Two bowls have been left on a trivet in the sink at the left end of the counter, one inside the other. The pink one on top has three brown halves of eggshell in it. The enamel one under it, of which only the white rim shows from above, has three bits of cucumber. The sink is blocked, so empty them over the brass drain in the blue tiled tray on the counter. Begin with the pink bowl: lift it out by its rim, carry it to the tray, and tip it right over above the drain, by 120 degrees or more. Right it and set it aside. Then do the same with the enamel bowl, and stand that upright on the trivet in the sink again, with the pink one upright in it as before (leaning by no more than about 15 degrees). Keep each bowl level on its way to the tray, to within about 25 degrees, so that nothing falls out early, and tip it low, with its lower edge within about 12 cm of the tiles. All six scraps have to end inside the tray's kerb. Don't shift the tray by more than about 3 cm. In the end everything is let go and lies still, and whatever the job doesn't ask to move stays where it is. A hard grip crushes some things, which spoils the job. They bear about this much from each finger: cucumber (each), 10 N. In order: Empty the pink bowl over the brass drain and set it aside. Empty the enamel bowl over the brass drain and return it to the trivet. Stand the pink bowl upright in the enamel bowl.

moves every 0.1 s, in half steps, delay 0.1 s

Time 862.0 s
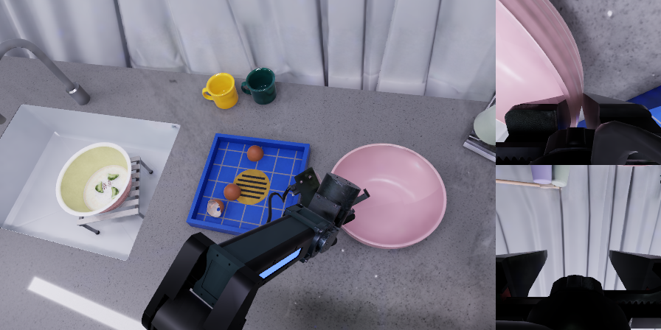C560 R566639267515505599401500515084 L504694328518586548413537466012

L491502503501494504528
L487504500500494506508
L486506498498494506500
L484506497498494506500
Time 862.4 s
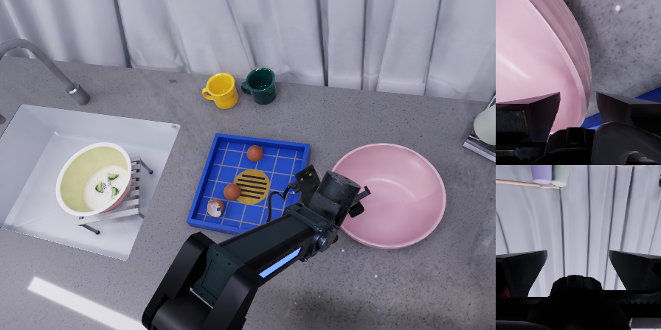C560 R566639267515505599401500515084 L504693329519585550414539467043

L489506497498494506500
L492504498
L494502498
hold
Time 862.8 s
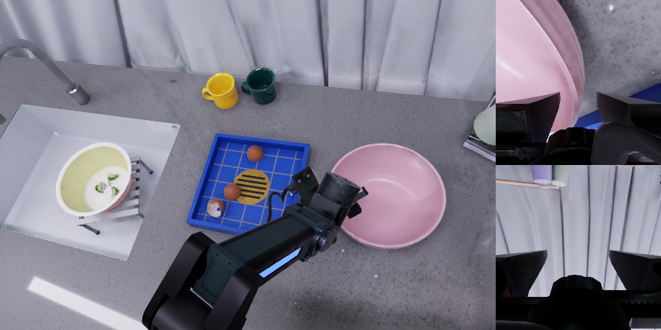C560 R566639267515505599401500515084 L503694328515585550414536464043

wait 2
L499492496
L498482493
L493458481
L492438470
